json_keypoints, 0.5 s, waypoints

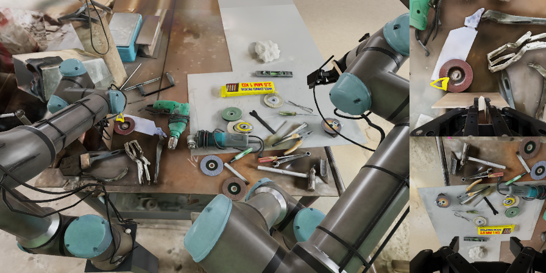R 371 -389 434, 48 0 -88, 1 100 1, 87. L 478 410 130, 1 0 -100, -100 -7 -1, 13. Camera -160 -17 969, 55 0 -83, -2 -100 -1
{"right": {"points": [313.7, -389.2, 539.2, 370.5, -442.6, 433.5, 371.6, -335.6, 434.1]}, "left": {"points": [477.1, 409.7, 249.8, 461.1, 408.9, 129.7, 494.4, 411.1, 129.9]}}

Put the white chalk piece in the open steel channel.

{"left": {"points": [486.6, 453.7, 251.0, 477.0, 453.4, 130.9, 497.0, 454.5, 131.0]}}
